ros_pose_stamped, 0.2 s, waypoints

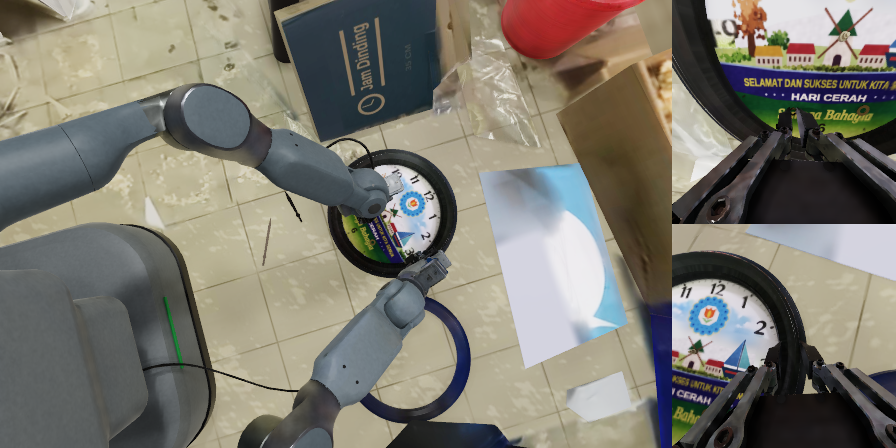R 663 -19 39, 47 19 -86, 37 -93 -1, 27. L 520 156 32, -1 0 -100, 14 -99 0, 9. Camera 431 51 1138, 2 8 -100, 96 -29 0
right_pose: {position: {x: 0.6634, y: -0.0193, z: 0.0391}, orientation: {x: -0.948, y: -0.182, z: -0.256, w: 0.052}}
right_gripper: {position: 0.0269}
left_pose: {position: {x: 0.5199, y: 0.1564, z: 0.0319}, orientation: {x: -0.998, y: -0.068, z: 0.003, w: 0.000}}
left_gripper: {position: 0.0095}

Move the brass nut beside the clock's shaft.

right_pose: {position: {x: 0.6641, y: -0.0227, z: 0.0387}, orientation: {x: -0.948, y: -0.185, z: -0.253, w: 0.052}}
right_gripper: {position: 0.0000}
left_pose: {position: {x: 0.5354, y: 0.1524, z: 0.0506}, orientation: {x: -0.998, y: -0.066, z: -0.002, w: -0.001}}
left_gripper: {position: 0.0000}
